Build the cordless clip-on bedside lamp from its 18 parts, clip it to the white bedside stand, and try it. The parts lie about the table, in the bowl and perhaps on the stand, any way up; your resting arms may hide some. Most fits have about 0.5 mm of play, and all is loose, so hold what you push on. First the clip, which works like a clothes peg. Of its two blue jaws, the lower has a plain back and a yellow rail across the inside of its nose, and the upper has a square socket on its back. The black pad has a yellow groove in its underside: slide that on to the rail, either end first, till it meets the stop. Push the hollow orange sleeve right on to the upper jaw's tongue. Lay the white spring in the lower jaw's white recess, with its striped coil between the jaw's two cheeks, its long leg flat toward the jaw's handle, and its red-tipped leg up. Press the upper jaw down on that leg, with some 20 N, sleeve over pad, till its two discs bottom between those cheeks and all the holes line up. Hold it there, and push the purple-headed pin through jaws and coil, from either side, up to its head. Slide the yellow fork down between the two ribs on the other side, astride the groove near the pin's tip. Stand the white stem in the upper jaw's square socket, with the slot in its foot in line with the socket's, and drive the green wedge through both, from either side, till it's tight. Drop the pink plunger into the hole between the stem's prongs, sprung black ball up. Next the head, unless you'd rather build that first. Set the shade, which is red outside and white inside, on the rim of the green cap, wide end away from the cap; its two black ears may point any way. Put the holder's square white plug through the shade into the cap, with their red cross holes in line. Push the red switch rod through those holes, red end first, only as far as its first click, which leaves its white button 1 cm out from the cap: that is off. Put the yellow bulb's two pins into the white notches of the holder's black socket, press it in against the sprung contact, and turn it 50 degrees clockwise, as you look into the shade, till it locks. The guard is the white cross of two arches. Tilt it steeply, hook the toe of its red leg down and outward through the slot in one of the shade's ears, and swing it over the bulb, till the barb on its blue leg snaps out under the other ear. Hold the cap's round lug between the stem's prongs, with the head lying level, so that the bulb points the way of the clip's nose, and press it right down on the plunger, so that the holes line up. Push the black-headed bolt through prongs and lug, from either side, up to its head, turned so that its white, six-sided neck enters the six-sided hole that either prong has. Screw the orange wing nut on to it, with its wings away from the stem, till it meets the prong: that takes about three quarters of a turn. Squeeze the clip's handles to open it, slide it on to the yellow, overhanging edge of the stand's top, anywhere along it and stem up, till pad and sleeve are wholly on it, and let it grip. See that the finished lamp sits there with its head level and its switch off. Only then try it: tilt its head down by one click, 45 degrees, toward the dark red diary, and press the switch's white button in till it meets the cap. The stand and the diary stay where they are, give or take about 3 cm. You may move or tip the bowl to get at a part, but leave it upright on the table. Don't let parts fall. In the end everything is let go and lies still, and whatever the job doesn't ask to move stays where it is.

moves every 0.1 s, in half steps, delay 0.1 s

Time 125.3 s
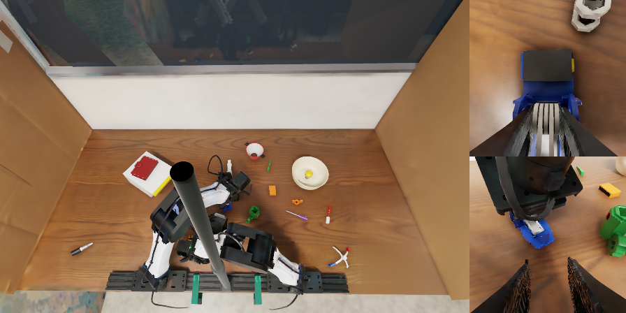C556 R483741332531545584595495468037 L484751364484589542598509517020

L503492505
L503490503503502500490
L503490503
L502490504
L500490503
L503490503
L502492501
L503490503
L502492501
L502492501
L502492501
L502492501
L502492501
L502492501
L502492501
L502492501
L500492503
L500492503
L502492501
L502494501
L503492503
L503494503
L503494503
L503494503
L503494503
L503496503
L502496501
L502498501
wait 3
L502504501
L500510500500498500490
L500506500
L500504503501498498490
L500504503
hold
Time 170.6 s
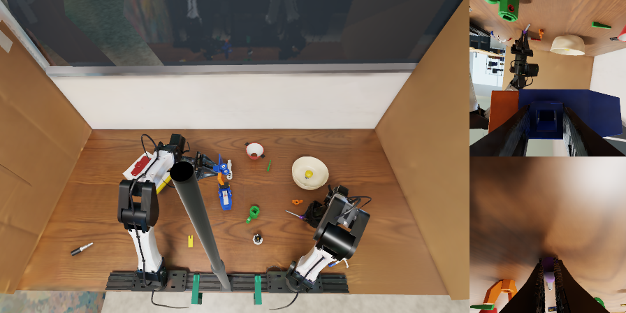C556 R572753335465592516457499410013 L479706370594534494502512599027

R502500501500500500488
R502500501500500500488
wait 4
R510454516507500495490 L505496507526510503490
R520410529512500492490 L510492513549520506490
R520390539516498490490 L515498510578536511490
R521388548521498486490 L517510501596546515490
R486408550515490491490 L521522493607556517490
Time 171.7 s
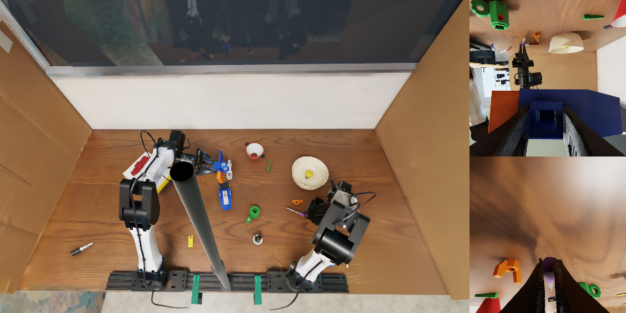C556 R572742337465592517457500410012 L479704373592540494513483598027

R455422556511482496490 L523526490611562518490
R423434580510474498490 L520528491614568517490
R405444593509470502490 L518530491614570517490
R390464602507466503490 L516532493611574518490
R386484601503466505490 L518534491610578519490
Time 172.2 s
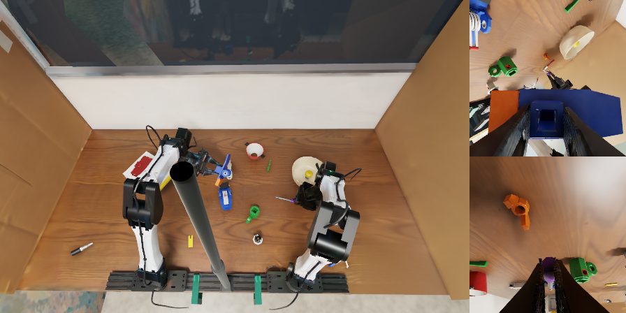C556 R555733351462592510478502402012 L482708371584554492549433556027

R386502601505466504490 L517534495610582516490
R386514604507468503490 L517536495610584516490
R391532597506468505490 L510552485600588516490
R397546597508468506490 L506566474591590517490
R420550574506474505490 L506570474589594517490
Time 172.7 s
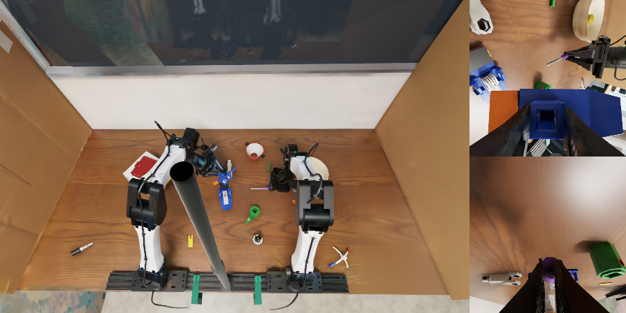C556 R533741367459591499502500400012 L484713370575566491565425487027

R438548555506480505490 L504570475589596517490
R454530522504488501490 L506564479588600515490
R458516502503492500490 L505562481586602515490
R471498497 L504560483576596514490
R487496497 L502560481567588513490
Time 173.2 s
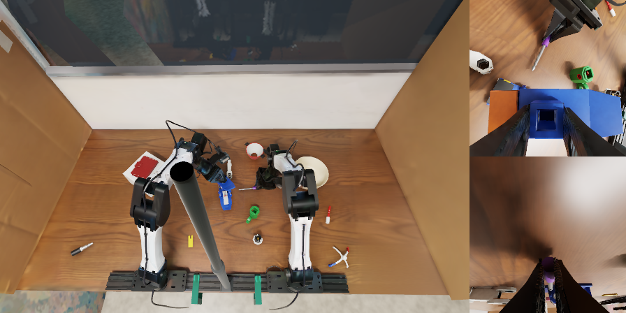C556 R520751372458591493514499401012 L485723368562578490538459417027

R498496499 L501556483550564512490
R501496498 L501548486535544508490
R503496500 L501534486521526506490
R503496500 L503520484510516503490
R503496500 L505512484505512504490
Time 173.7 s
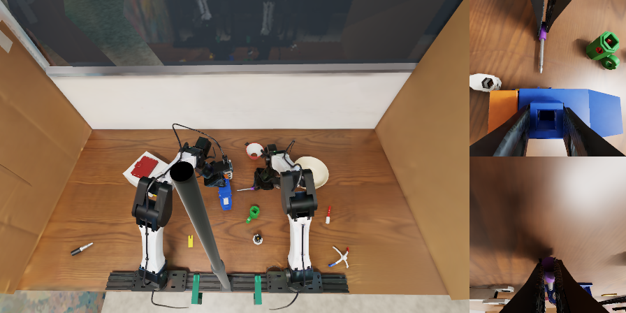C556 R520751371458591493514498401012 L484730368557582493515480403027

R501494498 L507508485503508503490
R500494500 L507508485503506503490
R500492503 L507506485502506501490
R502492504 L504504488
R501490506 L502498494
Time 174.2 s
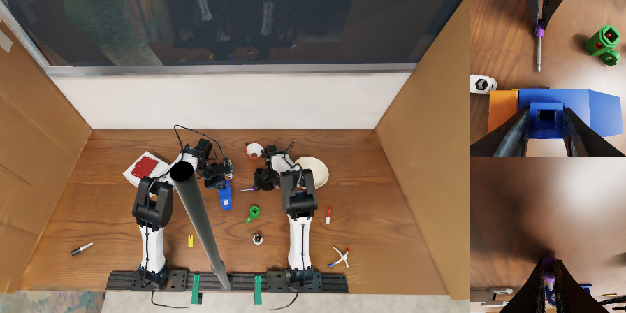C556 R520752371458591492514498401012 L485732366556582491512481403027

R499492504 L500496497
R499492504 L501494498
R500492503 L502492501
R502492504 L502492501
R500494503 L502492501
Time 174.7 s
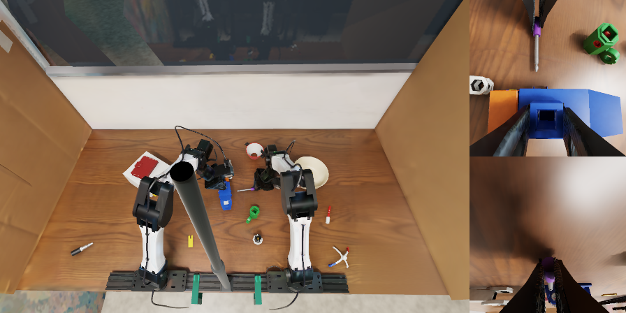C556 R520751371458591493514499401012 L485732366556582491512481403027

L502492501
L500494500
L500496500
hold
hold
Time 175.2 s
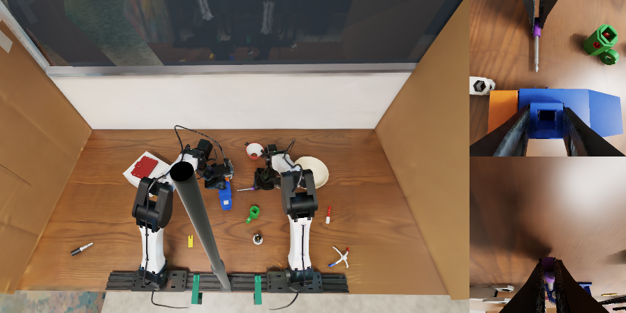C556 R520751371459591493514499401012 L485731366556582491512482402027

hold
L497506503499498502490
L495512503497496500490
L492516507
L492516504496496499490
L492520504496494499490
L492524504493494499490
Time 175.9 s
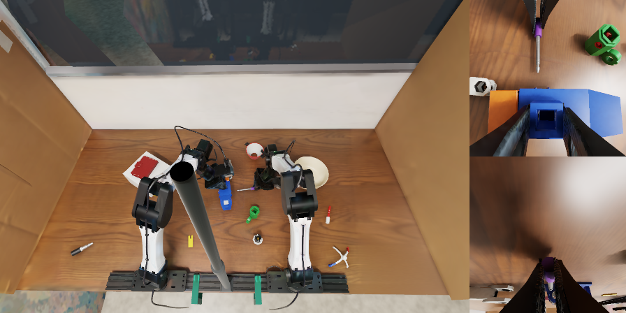C556 R520751371459591493514499401012 L485732366557582493511483402027

L492526504492494501490
L495522503493494499490
L495522503493494499490
L492522501490494500490
L492520501490496500490
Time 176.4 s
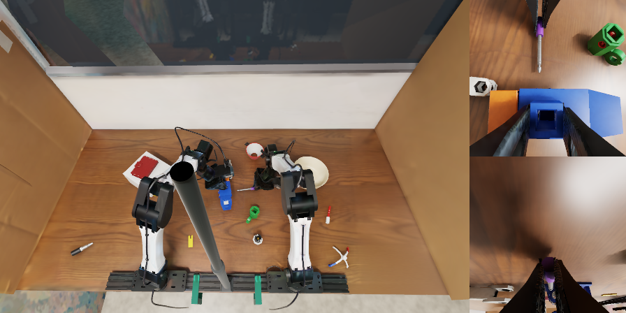C556 R520751371459591493514499401012 L485733366557582493512483402027

L493518502492496501490
L493518502492496501490
L493518502492496501490
L494516501493496499490
L497508500
hold
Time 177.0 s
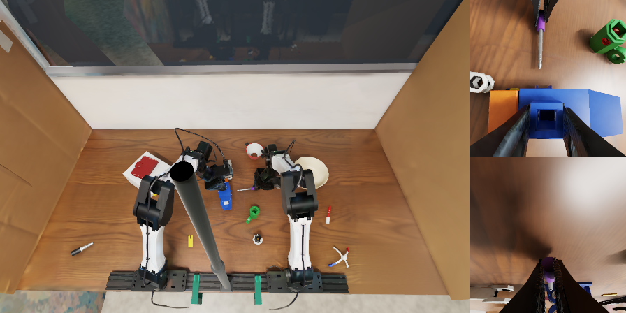C556 R520751371459591493514499401012 L484736367557582492514480403027

hold
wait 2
L500506500
L500512500
L500516500
L500518500
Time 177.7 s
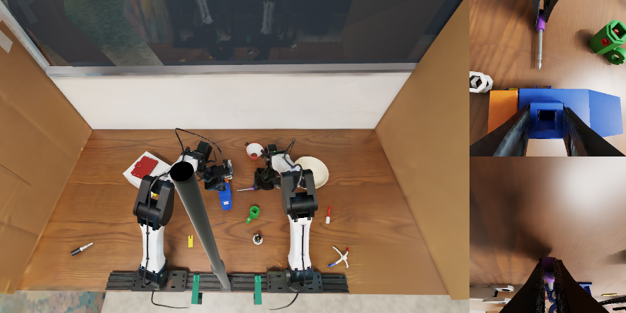C556 R520751371459591493514499401012 L485736367557581491514480403027

L501522498
L501520496
L501516496
L501510496
L500508497
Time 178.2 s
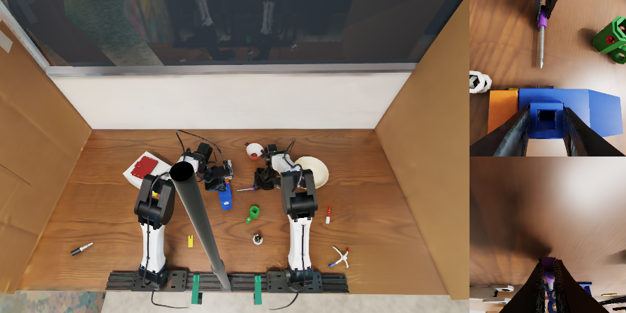C556 R520751371459591493514499401012 L485738367557581491514479403027

L500508497
L501508496
L501506496
hold
hold
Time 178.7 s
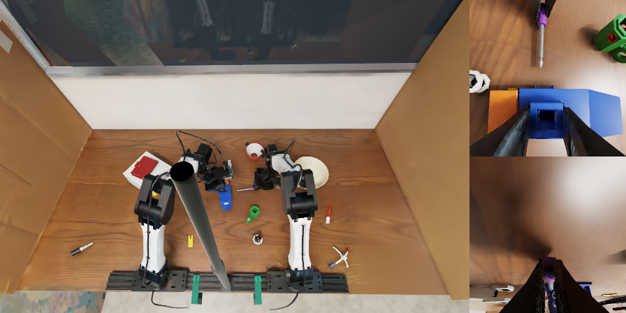C556 R520751371459591493514499401012 L485739366557581491514479403027

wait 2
L494512498499500504490
L488526498499500507490
L488526498499500507490
L486532499498500512490
L481540495499500514490
L478546495497500516490
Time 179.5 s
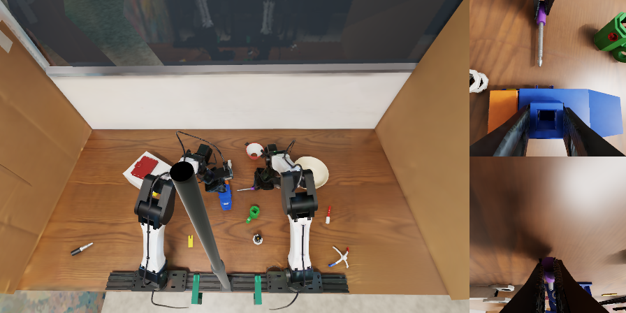C556 R520751371459591493514499401012 L485740366558581491514479403027

L478546495497500516490
L475548496498502519490
L474552494498502519490
L472558493497502520490
L469562493497502523490
L468564495497502523490
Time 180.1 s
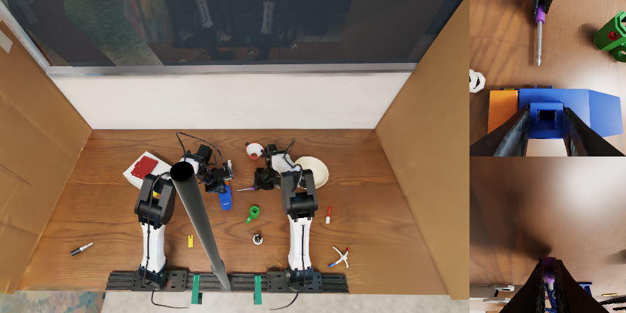C556 R520751371459591493514499401012 L485741366558581490514478403027

L468560495498502524490
L468558495500502523490
L468558495500502523490
L468558495500502523490
L468558495500502523490
L468558495500502523490
L468558495498502524490
L468558495498502524490
L462566493497502526490
L455574492496500530490
L456574491496500530490
L453580491495500532490
L449586490495502535490
L446592490495502535490
L443596491496502537490
L442600489494502539490
